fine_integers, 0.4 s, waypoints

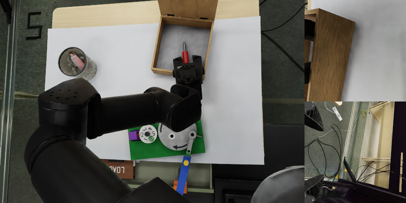R 486 -335 195, 79 22 -57, 27 -96 0, 92. L 386 243 18, 59 6 -81, -10 100 1, 35. Camera 147 216 865, 10 17 -98, 3 -99 -17
48601,-33515,19520,-26501,-3643,-13866,9240,38607,24310,1750,-1183,25096,508,3494

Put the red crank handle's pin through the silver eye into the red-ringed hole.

48600,-33516,19520,-26502,-3643,-13866,9240,38641,24353,1545,-1215,25126,452,534
